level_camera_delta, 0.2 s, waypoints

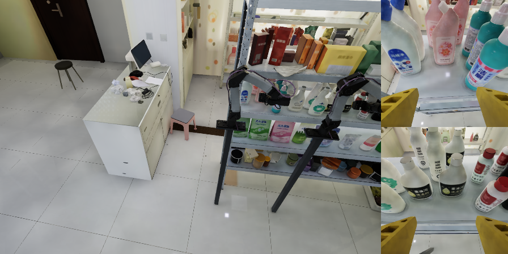R 1144 850 1107, 12 51 85, 99 0 -14, 74. L 540 843 1190, 19 45 87, 98 -6 -19, 73. Camera 1031, 0 69 72, 100 0 0

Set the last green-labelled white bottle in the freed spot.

R499500500500501500499 L462508507501497518501
